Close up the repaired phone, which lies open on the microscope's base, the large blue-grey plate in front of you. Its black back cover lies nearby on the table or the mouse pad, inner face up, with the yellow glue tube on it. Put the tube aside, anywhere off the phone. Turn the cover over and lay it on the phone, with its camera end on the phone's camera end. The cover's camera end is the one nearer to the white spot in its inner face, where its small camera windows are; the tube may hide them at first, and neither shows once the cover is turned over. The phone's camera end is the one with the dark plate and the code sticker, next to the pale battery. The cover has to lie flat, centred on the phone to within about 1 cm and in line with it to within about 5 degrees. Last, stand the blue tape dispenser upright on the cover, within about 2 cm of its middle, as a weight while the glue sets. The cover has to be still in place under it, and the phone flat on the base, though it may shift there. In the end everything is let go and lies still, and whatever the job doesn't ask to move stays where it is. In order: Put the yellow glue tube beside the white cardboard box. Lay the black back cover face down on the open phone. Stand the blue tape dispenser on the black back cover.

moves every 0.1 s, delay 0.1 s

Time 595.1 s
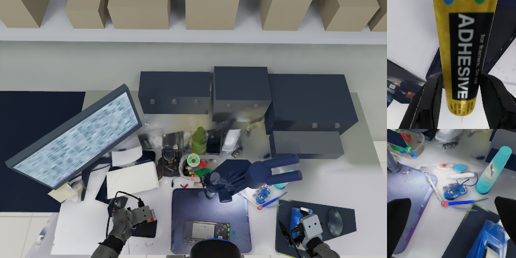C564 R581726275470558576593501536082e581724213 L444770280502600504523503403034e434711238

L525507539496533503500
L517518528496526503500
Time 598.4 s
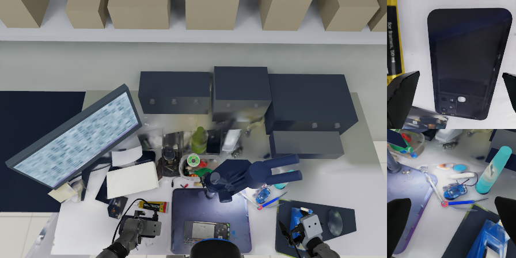C564 R581726275470558576593501536082e581724213 L450777271501599512490512401081e433709232

L501502496
L500501497
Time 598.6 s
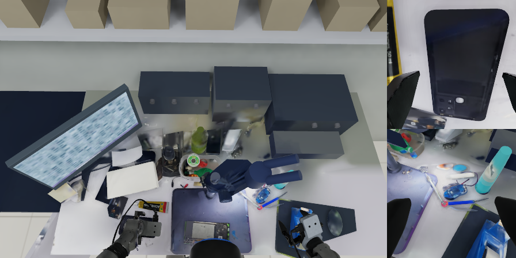C564 R581726275470558576593501536082e581724213 L450778270501599511489511401081e433710232

hold
hold
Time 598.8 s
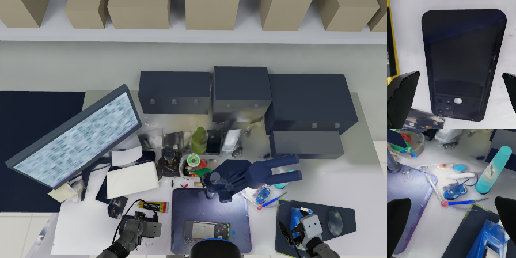C564 R581726275470558576593501536082e581724213 L450778270501599511489511401081e433710231

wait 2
L500505500
L500509500
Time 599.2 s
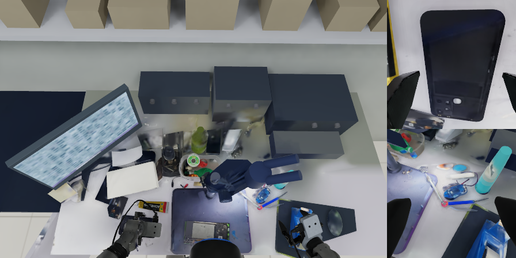C564 R581726275470558576593501536082e581724213 L450778270502599511490511401081e433710231

L499511500
L498509500
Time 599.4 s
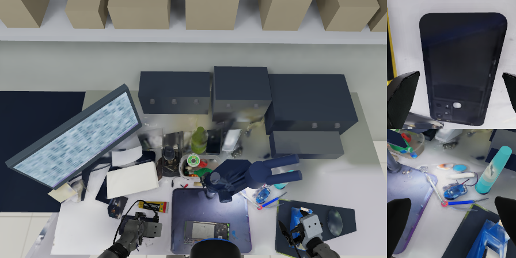C564 R581726275470558576593501536082e581724213 L450779270502599511490511401081e433711231

L499506502
L499504504499500501500
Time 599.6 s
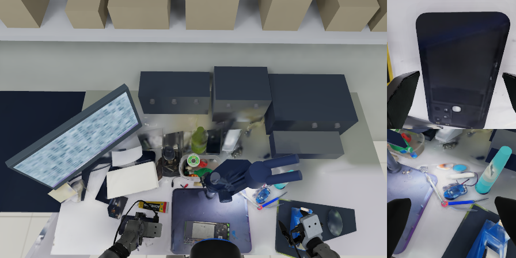C564 R581726275470558576593501536082e581724213 L450781270502599511490511401081e434712232

L500503504496500501500
L499504502492500502500
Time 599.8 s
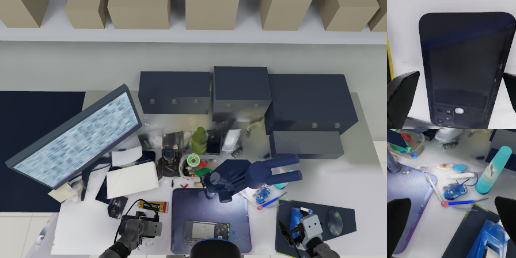C564 R581726275470558576593501536082e581724213 L450781271501600510490510401081e434713233

L499505499491500502500
L498505497491500502500
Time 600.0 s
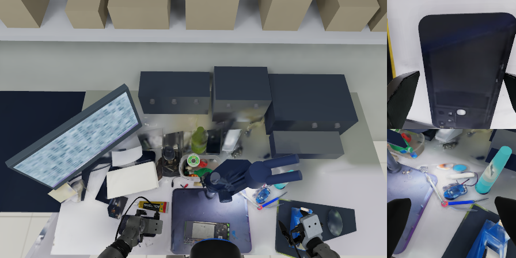C564 R581726275470558576593501536082e581724213 L451782272501600505490505401081e435714235

L498504497494500501500
L498502497497500501500
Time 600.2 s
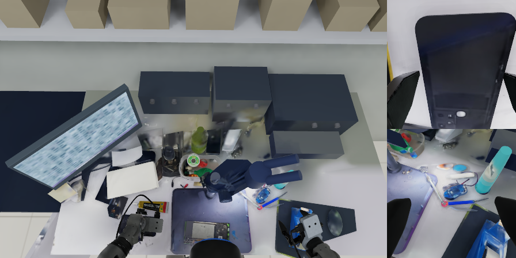C564 R581726275470558576593501536082e581724213 L451782272500600501489501401081e435715236

L498502498499500500479
L499501498499500500479
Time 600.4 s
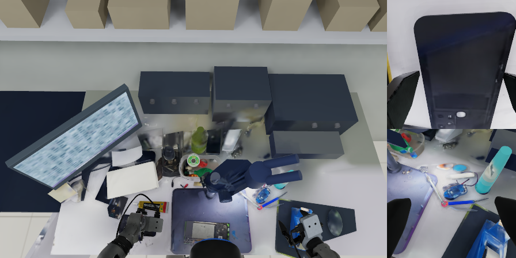C564 R581726275470558576593501536082e581724213 L450782271500600500489500401076e435715236

L499501500500500500485
L499501500500500500485
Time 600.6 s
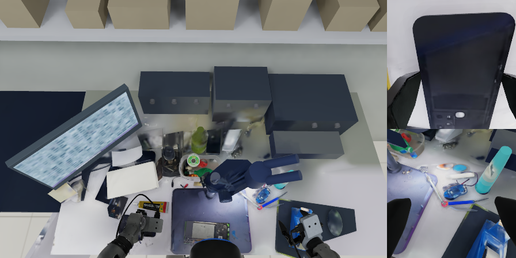C564 R581726275470558576593501536082e581724213 L451782271500600500489500401076e435715236

L499501500500500500485
hold
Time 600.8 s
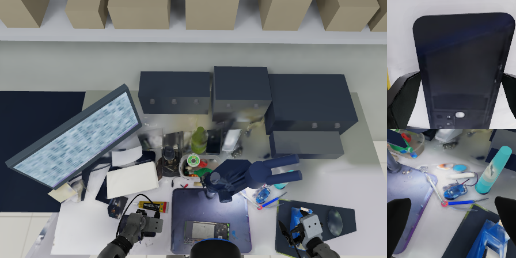C564 R581726275470558576593501536082e581724213 L451782271500600500489500401076e435715236

hold
hold
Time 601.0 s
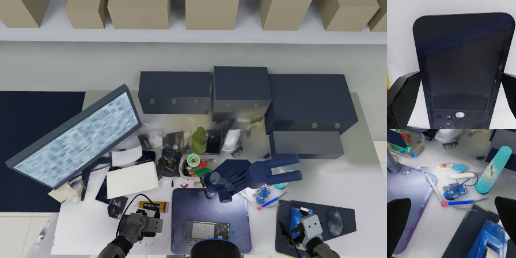C564 R581726275470558576593501536082e581724213 L451782271500600500489500401076e435715236

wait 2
R495501500501497502500 L499493500
R490502500502494504500 L499485500
R477504501505486508500 L509475500499499493490
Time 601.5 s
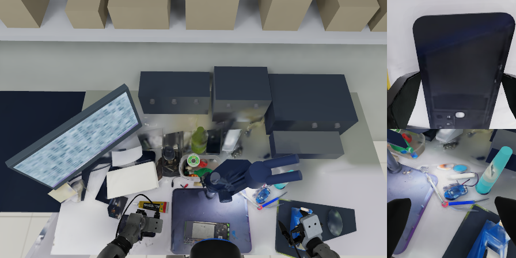C564 R580726275468556576593502538082e580725212 L450781271500600500488500401076e435714236

R468505501507479511500 L518469502498498486490
R456506500509474514500e486508492 L531466502497498476490
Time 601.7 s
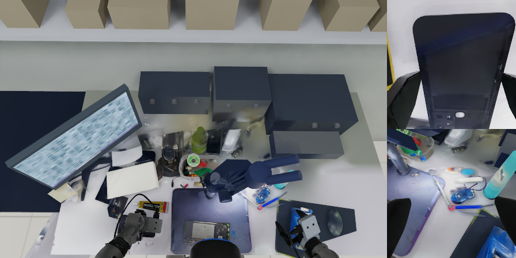C564 R575727275457551574588506547082e578727212 L452776271506600498490499401076e434711235

R449506498510471515500e486506490 L539465502497498469490
R440505496512469517500 L543465502496498465490
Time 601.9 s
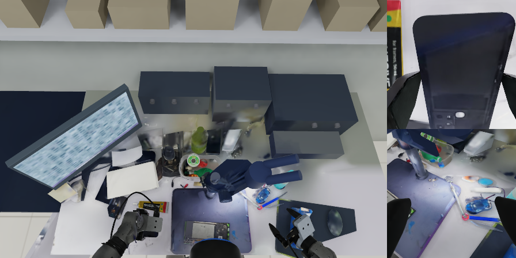C564 R567729274441543568578511561082e575728211 L458771270522597496491498400076e433709234

R437503496513469517500 L543465504496498465490
R433504493512468517500 L541466504496497465490
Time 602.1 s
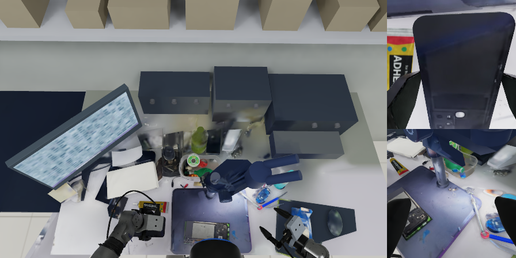C564 R557730274426531560566514574082e572731210 L465766270541591494492497400076e433709233

R430504491512468516500e487509502 L541467502496497465490
R431505489511470515500e490506501 L539468501495497465490
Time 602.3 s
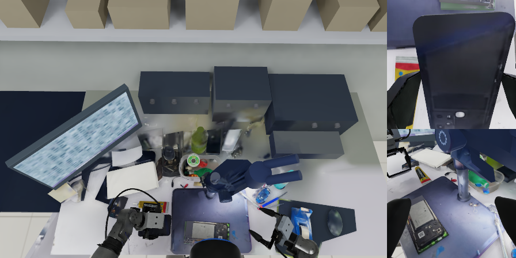C564 R545730272413519546549514586082e569733211 L472761271559580493493496400076e434711232

R433503488510472514500 L538468501495498465490
R446499490508479513500 L537469501495498465490
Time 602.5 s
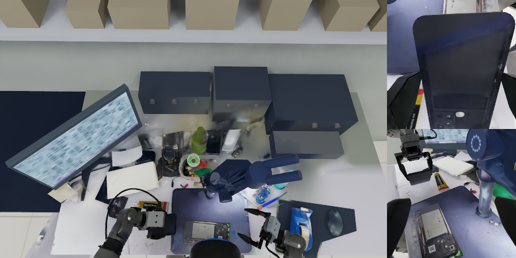C564 R534731270406509532533513593082e567734211 L479756271575566492494495400076e435715232

R461501492506485508500 L536469500495498465490
R478501494503491504500e506498501 L536471500494497465490
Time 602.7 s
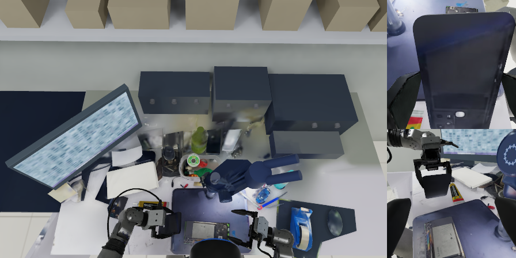C564 R528732269403504524524512596082e566735212 L485751271587549492495493400076e437719231

R489499496502495502500e513493499 L535472499493498465490
R494496497501497502500 L534473498493498466490e515521501
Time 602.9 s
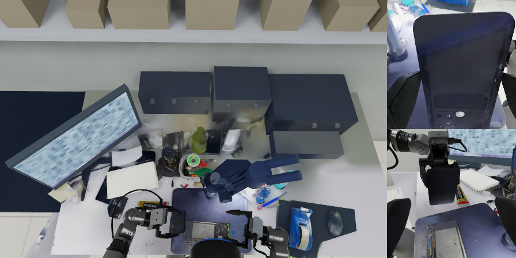C564 R526733268402505520521511597082e567735213 L492747271595530493495491401076e440723231

R495494499501499504500 L533474498494498466490e517520501
R496495499501499503500 L533475498494497465490
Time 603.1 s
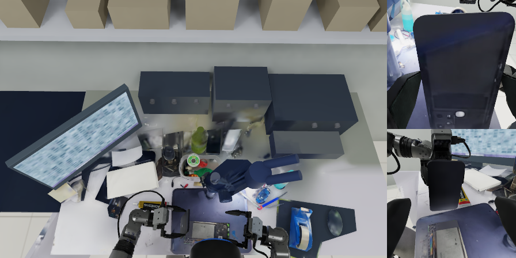C564 R525733268402504520521511597082e568734212 L497743271599510493494489401076e443727231

R497496498e511493498 L533475498493497465490
R498497498e513491498 L532477498493497465490
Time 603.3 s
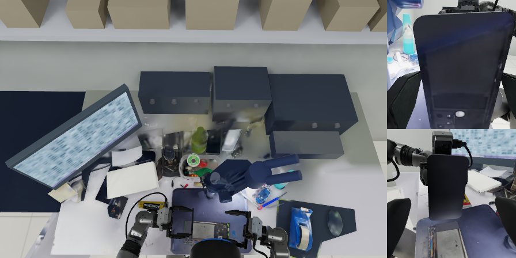C564 R525732268402502520520510597082e570733212 L504739271599489496495486401076e448731231

R498498499 L531478498494498466490
R499498501 L528481498494498468490
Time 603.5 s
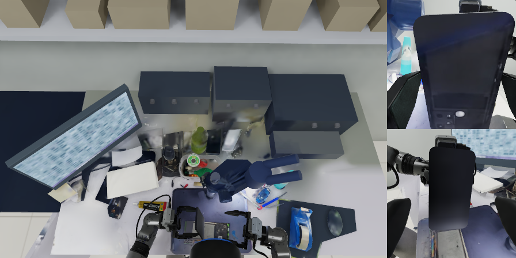C564 R525732268402501520519511598082e571732212 L509736271595468499494484401076e454736230

L524483497495499472490
L518487497496499479490
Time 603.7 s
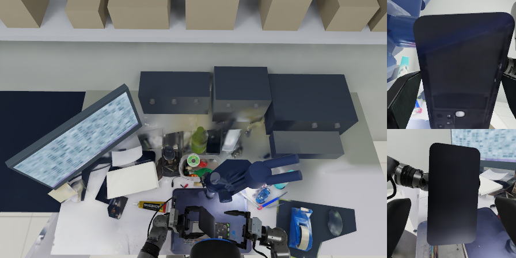C564 R525732268402501519519511598082e571732212 L514733271588452502493482402076e460739230

Re510493499 L514490497498500484490
Re509494499 L508494497499501491490e506502504
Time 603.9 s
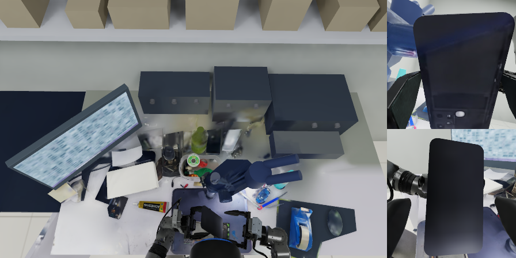C564 R525732268402501520520510598082e572731212 L516732271583445504492481402076e464740230

L504495497500501495490e500500504
L502496497
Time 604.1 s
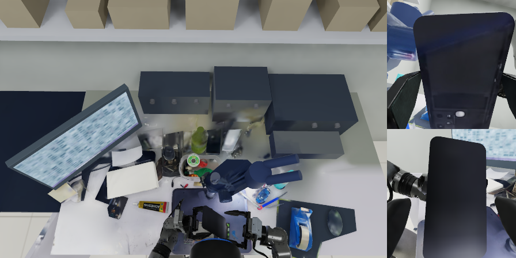C564 R525732268402501519519510598082e573731212 L516732271582443504492481402076e465741230

L502495498500501497490
L502496498501501497490
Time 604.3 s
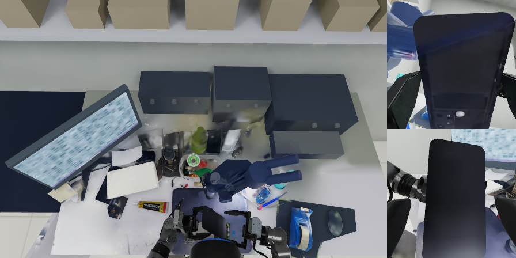C564 R525732268402501519519510598082e573731212 L517731271582443505492481402076e464740230

L502496498
L501497498
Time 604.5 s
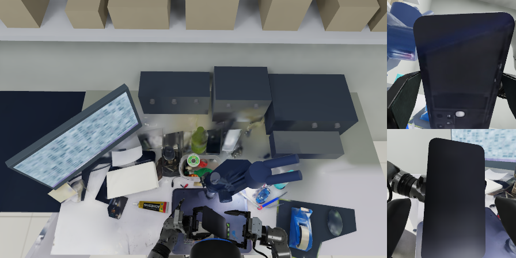C564 R525732268402501519519510598082e573731212 L517731271581442504492481402076e464740230

L501498499
hold
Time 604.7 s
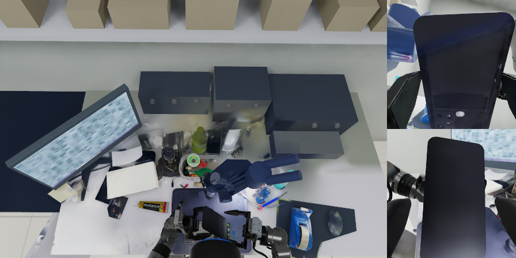C564 R525732268402501519519510598082e573731212 L517731271581441504491481402076e464741231

hold
R494506500499501500500
R489512500498502499500
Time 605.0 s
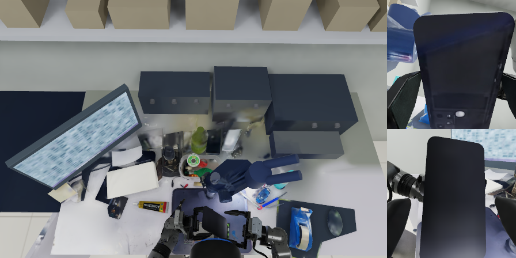C564 R524732268402501520519511598082e573731212 L517731271581441504491482402076e465741231

R487514500
R488513500
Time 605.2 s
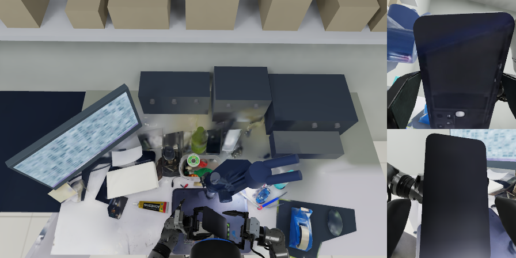C564 R522734268402501521521512597082e572731211 L517730271580441503491482402076e465741231

R492508502
R496506505
